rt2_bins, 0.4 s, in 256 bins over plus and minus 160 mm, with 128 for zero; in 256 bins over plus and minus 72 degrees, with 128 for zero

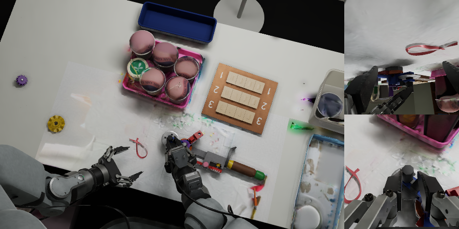R 344 98 62, 67 44 -60, 55 -84 0, 22. L 259 189 40, 54 -54 -64, 71 71 0, 79. Camera 142 42 1317, 22 6 -97, 26 -97 0

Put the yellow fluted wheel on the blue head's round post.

0 120 122 136 128 128 128 189 130 144 129 131 132 129 70
